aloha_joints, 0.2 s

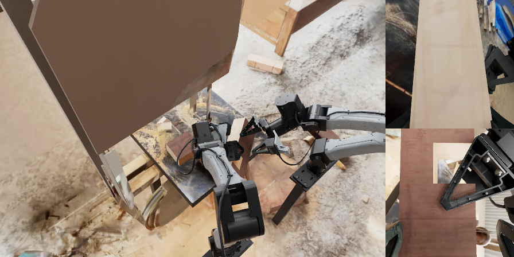R joints 27 47 27 -15 -34 -92, 193 -46 156, 35 80 -48, 49 28 82, 98. L joints -27 81 51 -35 46 7, 214 5 131, -7 -78 -63, -68 -42 60, 50. Camera -105 465 1015, 45 -37 -81, -64 -77 0
[-0.474, 1.415, 0.889, -0.605, 0.807, 0.123, 0.51, 0.468, 0.824, 0.472, -0.268, -0.589, -1.604, 1.00]

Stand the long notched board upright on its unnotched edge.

[-0.471, 1.419, 0.924, -0.629, 0.813, 0.172, 0.09, 0.402, 0.714, 0.580, -0.582, -0.587, -1.644, 1.00]
